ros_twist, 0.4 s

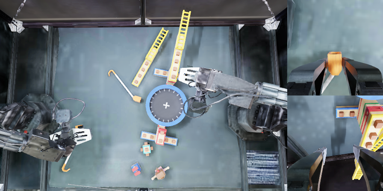R 151 -196 171, 27 -7 -96, 21 98 -1, 44. L -51 272 44, 29 6 -96, 16 -99 -1, 21. Camera 0 -7 853, 11 1 -99, 0 -100 -1

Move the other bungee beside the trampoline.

right_twist: {linear: {x: 0.000, y: 0.000, z: 0.000}, angular: {x: 0.00, y: 0.00, z: 0.00}}
right_gripper: {position: 0.045}
left_twist: {linear: {x: -0.001, y: -0.103, z: 0.015}, angular: {x: 0.00, y: 0.06, z: -0.37}}
left_gripper: {position: 0.000}
